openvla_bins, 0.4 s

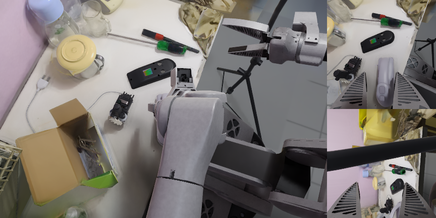R 184 -200 742, -87 -24 43, 33 37 87, 119. L 6 -6 764, -19 -5 98, 98 1 19, 79. Camera 831, 0 -29 -96

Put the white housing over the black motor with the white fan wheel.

128 128 128 128 128 128 253 128 126 139 128 128 130 150
